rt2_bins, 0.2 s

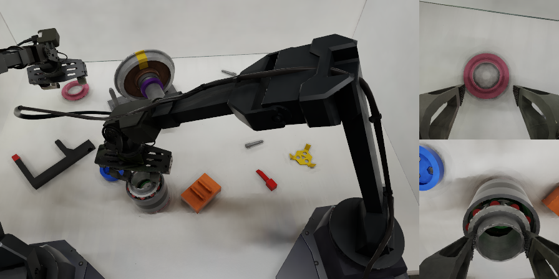R 208 108 105, 0 1 -100, -26 -96 -1, 49. L 590 325 62, 45 4 -89, 6 -100 -1, 67. Camera -119 -3 715, 56 -8 -83, -15 -99 -1

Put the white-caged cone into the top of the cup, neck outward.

0 128 128 123 128 128 128 230 128 128 128 128 128 128 2
